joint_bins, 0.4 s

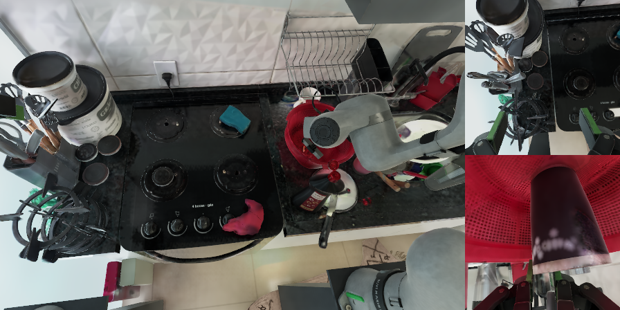R joints 129 -32 -126 -142 -115 118 -25, 523 -481 124, 48 -59 -64, 82 56 10, 25. L joints -5 -62 -9 -160 -3 127 -6, 352 333 469, 49 0 -87, -3 -100 -1, 91. Camera 75 -15 790, 47 -9 -88, -10 -99 5

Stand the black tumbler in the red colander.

120 148 148 118 150 137 122 72 128 128 128 128 128 128 128 255
